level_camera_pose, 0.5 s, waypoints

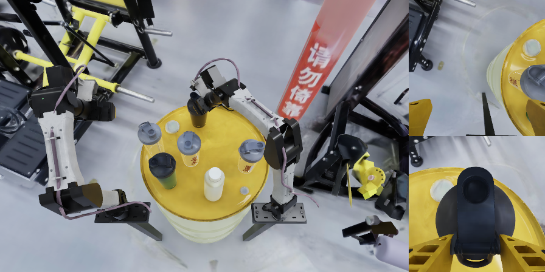R -8 792 598, -38 83 40, 73 0 68, 42. L -374 667 467, -1 88 47, 100 2 0, 94. Camera 986, 0 87 49, 100 0 0
R498698399462583540573500568042 L407667367499588547600502500094

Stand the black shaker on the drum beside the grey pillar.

R509699397464584541575500566037 L418671367490585552598500520083
